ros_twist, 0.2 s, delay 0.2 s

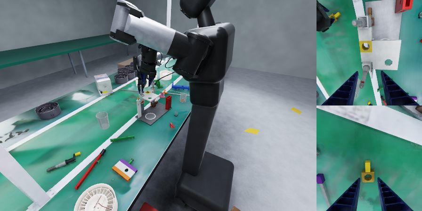R 479 -70 50, 1 1 -100, -33 94 1, 35. L 322 74 244, 13 -3 -99, -98 16 -13, 46. Camera -163 769 644, 41 -72 -56, -87 -50 0

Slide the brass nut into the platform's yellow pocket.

right_twist: {linear: {x: 0.000, y: -0.005, z: -0.025}, angular: {x: 0.00, y: 0.00, z: 0.00}}
right_gripper: {position: 0.036}
left_twist: {linear: {x: 0.000, y: 0.000, z: 0.000}, angular: {x: 0.00, y: 0.00, z: 0.00}}
left_gripper: {position: 0.046}
